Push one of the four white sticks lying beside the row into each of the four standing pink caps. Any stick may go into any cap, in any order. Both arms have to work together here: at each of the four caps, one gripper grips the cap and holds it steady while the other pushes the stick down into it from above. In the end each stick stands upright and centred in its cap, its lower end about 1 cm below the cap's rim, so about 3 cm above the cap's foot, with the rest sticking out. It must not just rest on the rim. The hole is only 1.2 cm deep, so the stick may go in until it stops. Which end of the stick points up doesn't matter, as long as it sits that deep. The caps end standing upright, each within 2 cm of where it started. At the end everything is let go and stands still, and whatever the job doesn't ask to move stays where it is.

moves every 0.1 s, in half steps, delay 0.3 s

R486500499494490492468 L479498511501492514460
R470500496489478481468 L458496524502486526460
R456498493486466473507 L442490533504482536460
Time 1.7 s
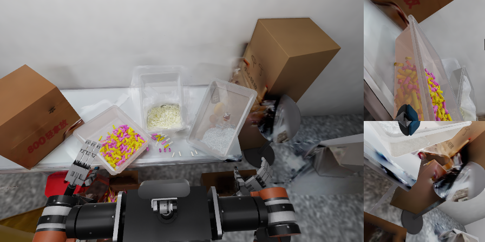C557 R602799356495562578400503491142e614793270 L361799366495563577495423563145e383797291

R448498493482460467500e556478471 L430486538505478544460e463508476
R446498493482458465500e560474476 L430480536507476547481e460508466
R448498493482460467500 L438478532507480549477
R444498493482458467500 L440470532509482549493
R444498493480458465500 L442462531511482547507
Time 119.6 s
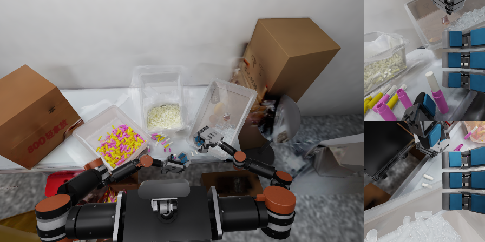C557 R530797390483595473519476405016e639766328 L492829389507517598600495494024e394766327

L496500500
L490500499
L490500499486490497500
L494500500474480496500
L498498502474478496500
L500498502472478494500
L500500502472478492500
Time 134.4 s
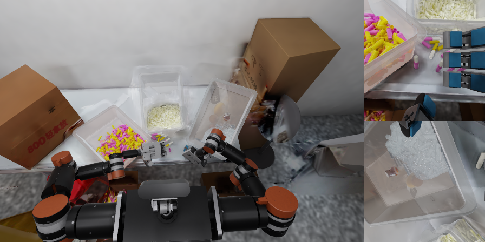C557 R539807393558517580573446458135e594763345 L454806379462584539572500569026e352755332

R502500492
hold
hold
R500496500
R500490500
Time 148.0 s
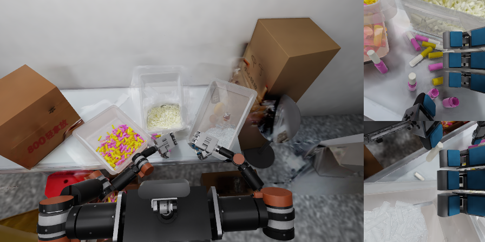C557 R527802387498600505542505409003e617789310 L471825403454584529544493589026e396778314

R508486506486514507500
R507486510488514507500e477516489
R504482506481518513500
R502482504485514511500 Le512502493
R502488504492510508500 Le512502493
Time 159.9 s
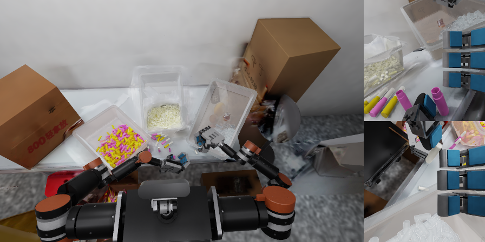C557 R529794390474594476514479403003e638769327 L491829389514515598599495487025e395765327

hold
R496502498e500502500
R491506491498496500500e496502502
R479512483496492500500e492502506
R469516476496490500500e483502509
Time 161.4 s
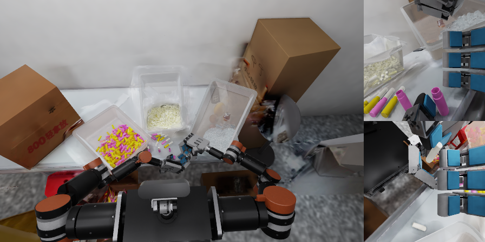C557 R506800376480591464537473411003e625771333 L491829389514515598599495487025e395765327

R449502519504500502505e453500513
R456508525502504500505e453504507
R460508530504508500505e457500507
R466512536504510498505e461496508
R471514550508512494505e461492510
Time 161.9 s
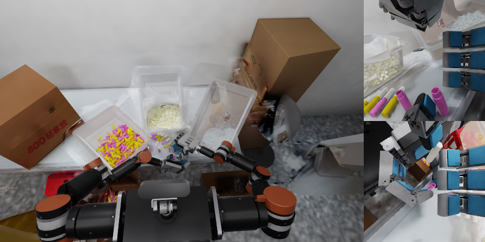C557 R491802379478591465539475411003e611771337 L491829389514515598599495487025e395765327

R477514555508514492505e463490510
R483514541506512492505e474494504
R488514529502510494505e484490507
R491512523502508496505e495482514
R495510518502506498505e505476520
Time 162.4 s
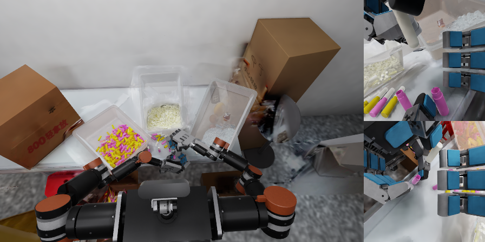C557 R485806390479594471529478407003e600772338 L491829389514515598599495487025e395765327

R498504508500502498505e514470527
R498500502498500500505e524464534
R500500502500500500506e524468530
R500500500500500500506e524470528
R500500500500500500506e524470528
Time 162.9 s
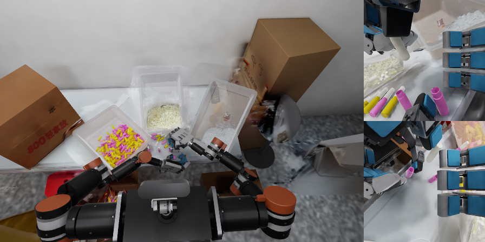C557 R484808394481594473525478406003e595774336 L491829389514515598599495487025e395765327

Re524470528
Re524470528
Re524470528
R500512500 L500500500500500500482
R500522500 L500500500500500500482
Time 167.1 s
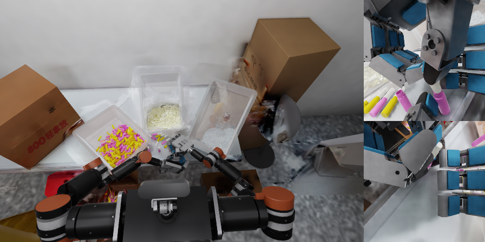C557 R486822388487596475522478405003e592783324 L491829389514515598599495487010e395765327

R500506502
R502506500
R502504500
R502504500
R500504500
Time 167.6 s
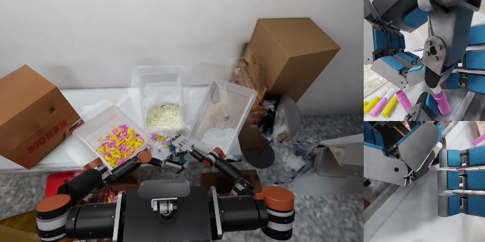C557 R486823388487596475522478405003e592783324 L491829389514515598599495487010e395765327

R500506502
R502506502
R502504500
R502504500
R502504500
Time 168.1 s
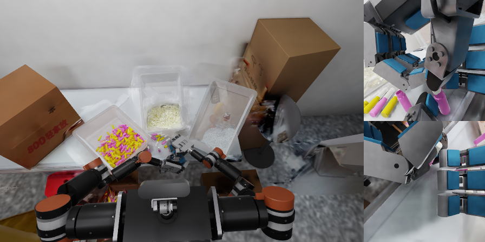C557 R486824388487596475522478405003e592783325 L491829389514515598599495487010e395765327

R500500500
hold
hold
hold
R500500500500500500513
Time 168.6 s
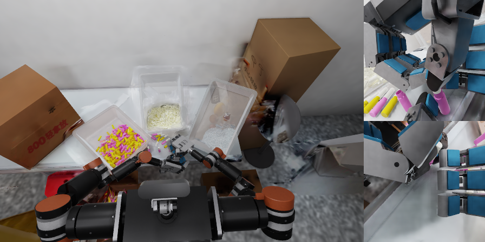C557 R486824388487596475522478405003e592783325 L491829389514515598599495487010e395765327

R500500500500500500513
R500500500500500500505
hold
hold
hold
R500498500
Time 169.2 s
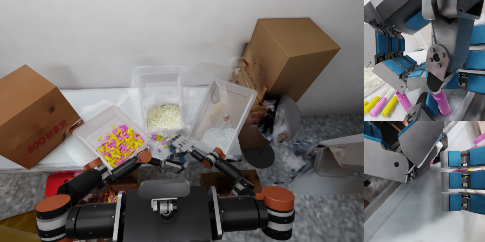C557 R487824388487596475522478405012e592783325 L491829389514515598599495487010e395765327

R500496498
R500492498
R498486498
R496478500
R496474502
R516448505
R535426510
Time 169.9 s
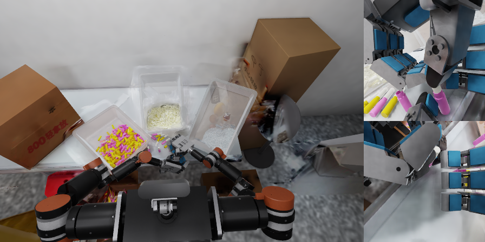C557 R487822388487596475522478405012e592783324 L491829389514515598599495487010e395765327

R551418515
R561418514e534502504
R582442509e554504499
R594464504
R604484500
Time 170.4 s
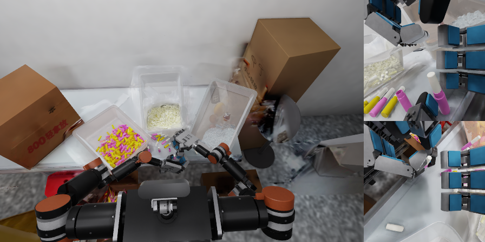C557 R495806390487596474523478405013e598784324 L491829389514515598599495487009e395765327

R606490498
R590494497
R576494499
R554496499
R538498500
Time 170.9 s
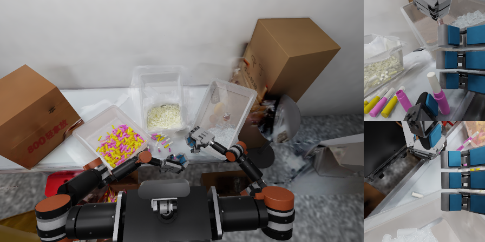C557 R519798390487596475523478405013e617783322 L491829389514515598599495487009e395765327

R518500499
R504500498
hold
hold
hold
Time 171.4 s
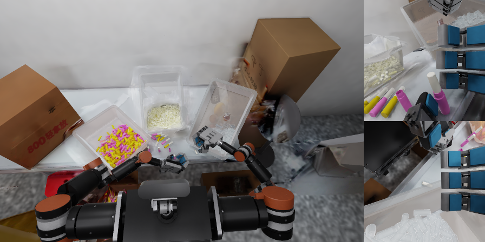C557 R530797390487596475522478405013e627781320 L491829389514515598599495487009e395765327

hold
L500500500500500500520
L498500500500500500520
L498500500500500500510
hold
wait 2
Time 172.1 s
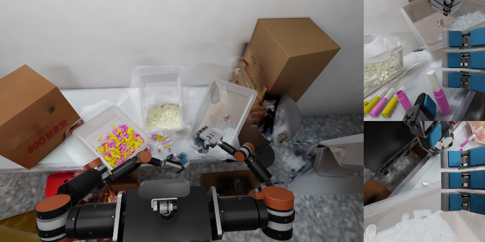C557 R530797390487596475522478405013e627781320 L491829389514515598599495487024e395765327

L496500500496496500500
L492500500494494500500
L494500500486486499500
L496502500476476499500
L500500500474474496500
L500498500474474494500
L500498500474474494500
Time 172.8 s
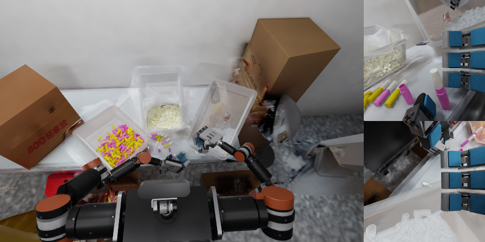C557 R530797390487596475522478405013e627781320 L490830389505525597600494497024e394766327

L500498500474474494500
L500498500475474490500
L500500502477474489500
L500502500477474489500
L500500500477474487500
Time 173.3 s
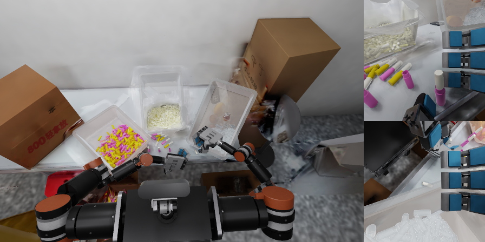C557 R530797390487596475522478405013e627781320 L490830389481552583596490527024e395766327

L500500500477474485500
L500502500477474485500
L500502500479474483500
L500500498479474481500
L498502498481474479500
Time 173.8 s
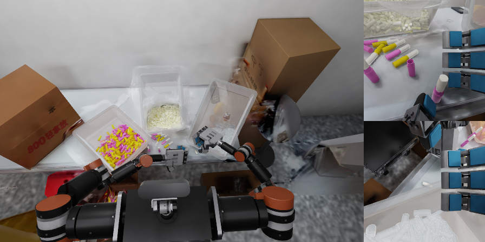C557 R530797390487596475522478405013e627781320 L490830389471570565585488551024e394767326

L498502500483474479500
L500502500485480481500
L504500504489484485500
L504500504492490492500
L506500504
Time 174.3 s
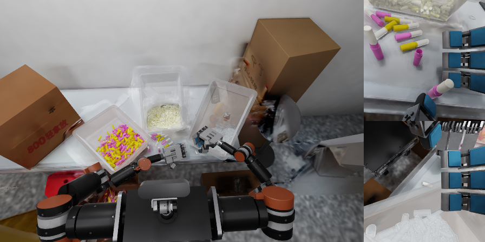C557 R530797390487596475522478405013e627781320 L490830388473586544568485572024e392772322

L504500504
L504500502
hold
hold
hold
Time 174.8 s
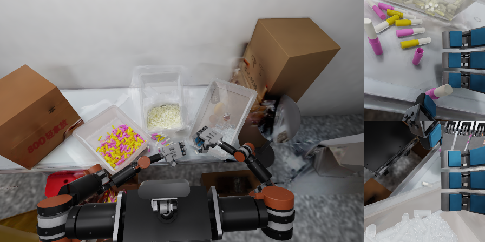C557 R530797390487596475522478405013e627781320 L491831390475589539563484576024e394773321

hold
L500500500500500500484
L500500500500500500484
hold
hold
hold
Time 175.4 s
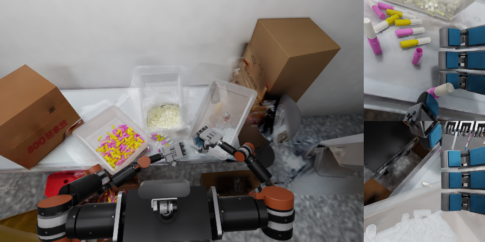C557 R530797390487596475522478405013e627781320 L491831390475589539563484576011e394773321

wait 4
L498492502
L496484502
L461476512502486502500
L427472522502472502500
L415472543502468500500e502560426
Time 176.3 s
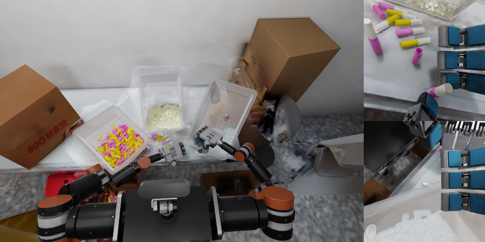C557 R530797390487596475522478405013e627781320 L491830390476589538563485576011e394774320

L410480565500466500500e507532456
L438500556500478500500
L461510546500486500500
L478518525500492500500
L496522506
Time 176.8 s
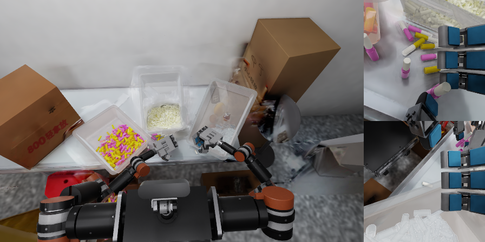C557 R530797390487596475522478405013e627781320 L475824399468589532545485588011e393781311

L500518500
L500512502
L498506500
hold
hold
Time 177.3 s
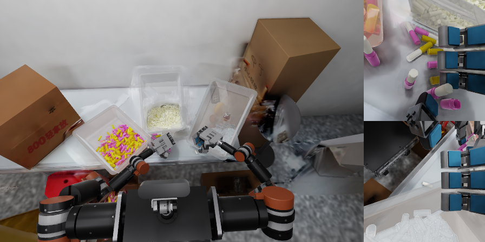C557 R530797390487596475522478405013e627781320 L471829404467589530541485590011e392780313

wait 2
L498502502500500502500
L496504502
L498504502
L498504500
L500504500
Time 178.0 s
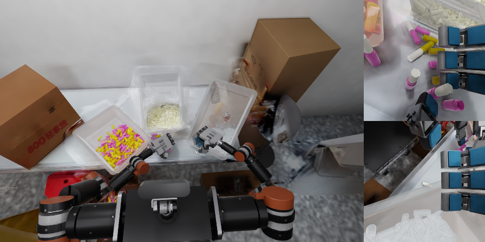C557 R530797390487596475522478405013e627781320 L470830404466589530541485590011e391780314

hold
hold
hold
hold
hold
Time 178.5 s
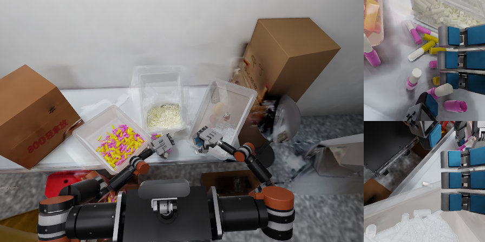C557 R530797390487596475522478405013e627781320 L470831404466589530541485590011e391780314

R500500500500500500540 L500500498500500502518
R500500500500500500540 L498500496500500502518
R500500500500500500540 L498500494500500500509
R500500500500500500540 L498500492
R502500504504490492540 L498488494
R502500506509482485540 L498476498
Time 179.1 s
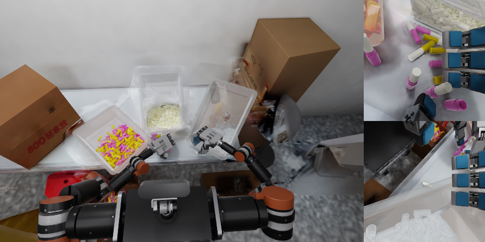C557 R530797390487596475522478405055e627781321 L470830403465589531541485590024e392780313

R504500508511474477540 L500472500
R503500510514466471527 L500472500
R501498512516464471511 L498472500
R499496510516464471500 L498472500
R499496510516466471500 L494448470498514506500
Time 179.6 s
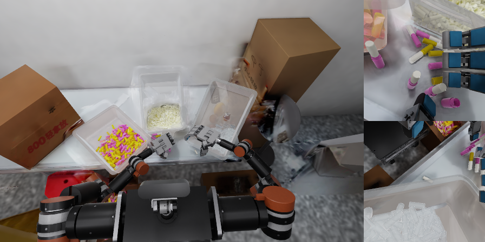C557 R531798391508598483538481409133e626774329 L470825403465589531541485590025e392782311

R499496510516466471500 L490424441495528514500
R501498510514464471500 L464432434497532518500
R501496510516464471500 L446446431497534518500
R499496510516466471500 L439470442499528516500e398476536
R499498510516466469500 L439484456499522512500e404474528
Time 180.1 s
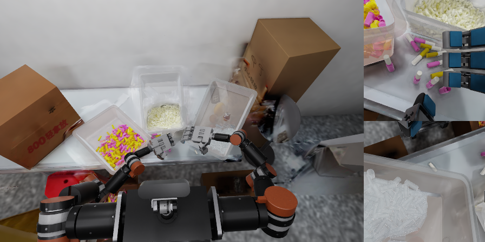C557 R531798393536593503559480422135e619766341 L468812393464587533554491583025e387782312

R499498510516464469500 L450494469499516510500
R501498510516464471500 L465494480500510506500
R501498510516464471500 L483496491
R499498510516466469500e447474515 L494500502
R500498508516466469500e445478511 Le487488509
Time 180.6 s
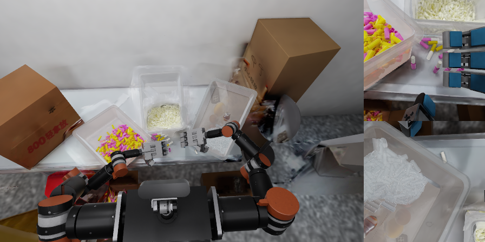C557 R532798396555577532576471442135e609755350 L455806380463584539572499569026e366777319

R498498508516464471500 Le485486511
R501498510516464471500 L496498504
R500498508516464471500
R496500506514466471500
R498500506514466471500
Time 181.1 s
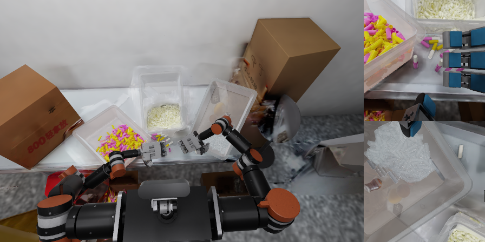C557 R533798399557553563581455463135e596749353 L454806379463584539573500568026e362775320

R498498506516464471500
R500500508516464471500 Le485484511
R500500506514470475500 Le483482513
R500500504511476479500
R502512502507486486500
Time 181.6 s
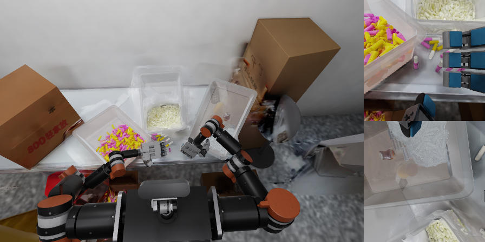C557 R533798401543527586575436482135e583749351 L454805379463584539573500569026e362774321

R502524502502494494500
R500516500
R500504500 Le492490508
Le492490506
hold
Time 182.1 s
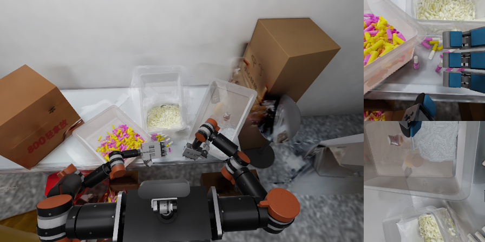C557 R534800402532516593568428489135e580750350 L454805379463584539573500568026e361773322

hold
hold
R503502510
R505502520
R508502531
R510504539500502500500
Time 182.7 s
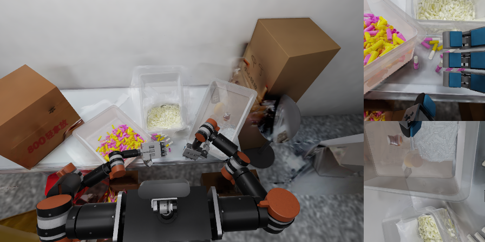C557 R534801403532515594568427489136e580750350 L454805379463584539573500568026e360772323

R507506524
R498510506
R500508504
R500506500
hold
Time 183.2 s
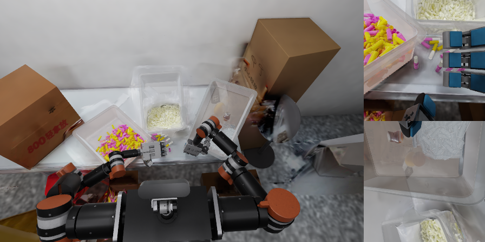C557 R536802410532515593568427488136e577749349 L454805379463584539573500568026e360771323

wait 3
R500502500
R500504500
hold
R500502500
R500504500
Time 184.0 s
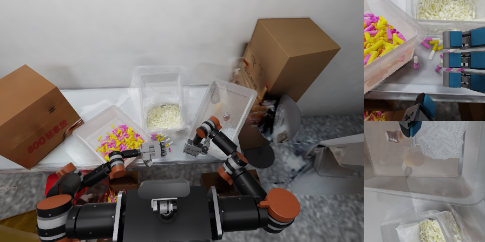C557 R535803410533515593568428488136e577749349 L454805379463584539573500568026e360771323

R500504500
R500504500
R500506500
R500506500
R500504500
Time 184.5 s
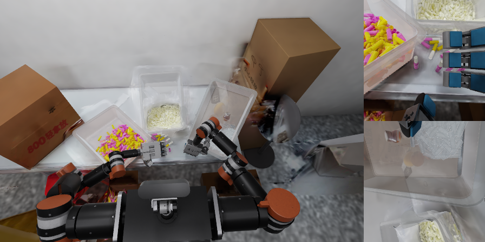C557 R535804410533515593568427488136e577750349 L454805379463584539573500568026e360771323

R500500500
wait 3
R500502500
R500504500
R502502494500504500500
R505500488500506500500
R507500484500508500500
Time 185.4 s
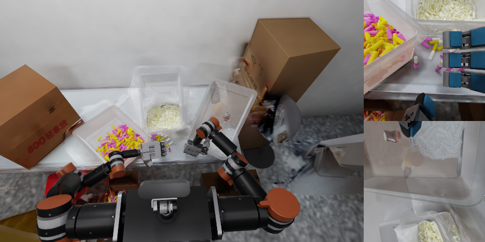C557 R535805410533515593568428488135e577750349 L454805379463584539573500568026e360771323

R509502483500510500500
R509502481500510500500
R511500481500510500500
R509500481500510500500e514500503
R509502481500510500500e512498503
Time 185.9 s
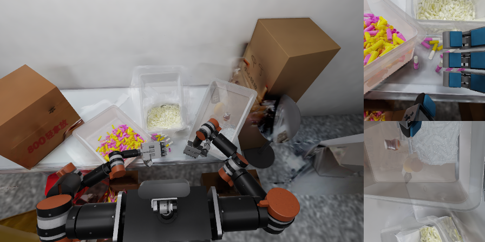C557 R537805406539515591567428483135e578752348 L454805379463584539573500568026e360771323

R511500483500510498500
R507500480500510500500
R507500480500510500500
R507502478500510500500
R505502482500506500500
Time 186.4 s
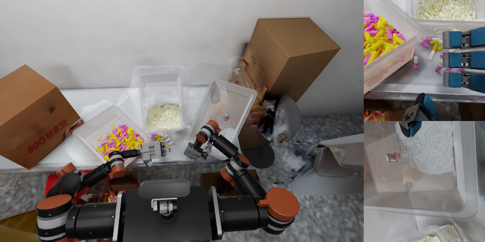C557 R540805400549515586565427476135e581754348 L454805379463584539573500568026e360771323

R505500486
R503500490
R502500492
R502500496
hold
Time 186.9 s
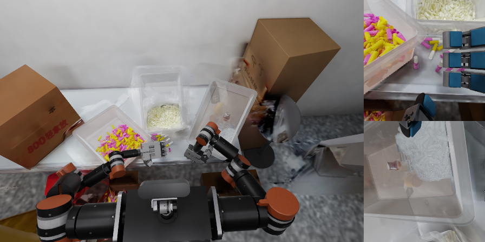C557 R541805396553515583563427473135e582755348 L454805379463584539573500568026e360771323

R500496500
R500490500
R500486500
R498482500
R498482500
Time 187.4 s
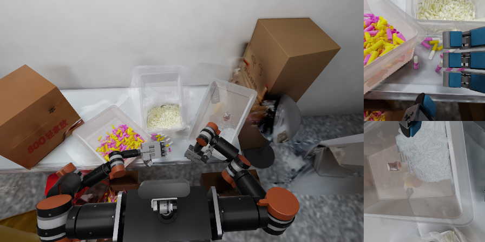C557 R541804396553515583563427473135e582756348 L454805379463584539573500568026e360771323

R498486498
R493490490
R487494481
R487498479
R489500481e498496500
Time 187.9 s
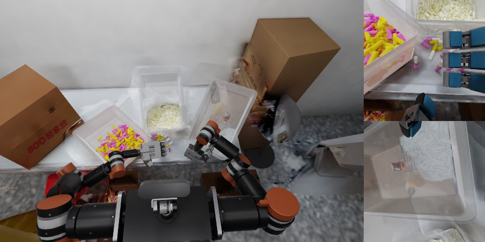C557 R541800395553515583563427473135e582754349 L454805379463584539573500568026e360771323

R493500488e500494502
R496500496
R498500498
hold
hold
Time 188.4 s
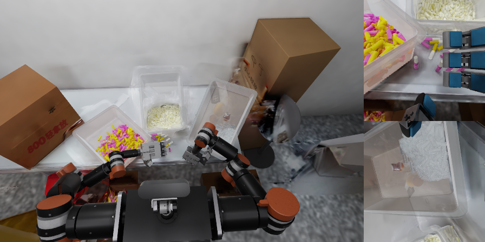C557 R538800391553515583563427473135e581754348 L454805379463584539573500568026e360771323

hold
R503502510
R509504521500496500500
R512506529500494500500
R516510535500492500500
R511510525
R505510510
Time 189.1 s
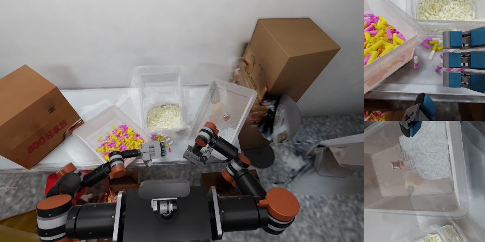C557 R539801393551515584564427474135e582753349 L454805379463584539573500568026e360771323

R502508502
R500506500
hold
hold
hold
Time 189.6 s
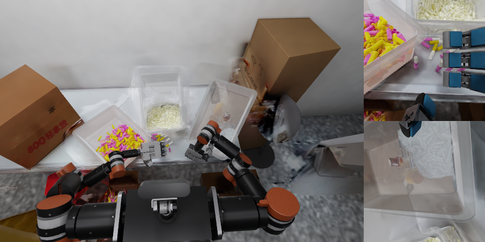C557 R541803398549515586564427476135e583754349 L454805379463584539573500568026e360771323

hold
R500502500
R500504500
hold
R500502500
R500504500
R500504500
R500504500
